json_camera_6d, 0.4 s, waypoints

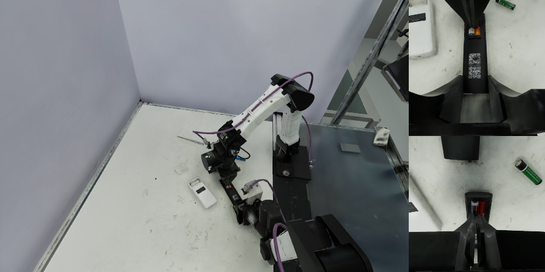R 87 179 922, -5 55 83, 91 -32 27, 0. L 134 256 868, -38 -36 85, 91 -30 28, 40. Camera 826, 1 -68 -73
{"right": {"position": [0.087, 0.179, 0.922], "rotation": [-0.415, -0.772, 0.481, 0.908, -0.322, 0.267], "gripper": 0.000}, "left": {"position": [0.134, 0.256, 0.868], "rotation": [-0.159, -0.883, -0.441, 0.911, -0.304, 0.280], "gripper": 0.040}}

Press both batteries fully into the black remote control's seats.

{"right": {"position": [0.101, 0.183, 0.946], "rotation": [-0.427, -0.780, 0.457, 0.904, -0.377, 0.202], "gripper": 0.000}, "left": {"position": [0.134, 0.285, 0.874], "rotation": [-0.187, -0.918, -0.348, 0.902, -0.301, 0.309], "gripper": 0.020}}
